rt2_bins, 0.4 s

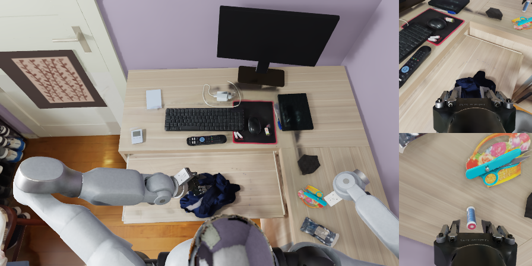R 303 -565 127, 21 -38 -90, 87 49 0, 46. L 344 11 178, 30 -57 -77, -88 -47 0, 42. Camera -9 42 1314, 46 0 -89, -4 -100 -1

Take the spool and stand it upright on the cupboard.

0 124 135 158 128 128 128 140 128 128 128 128 128 128 150
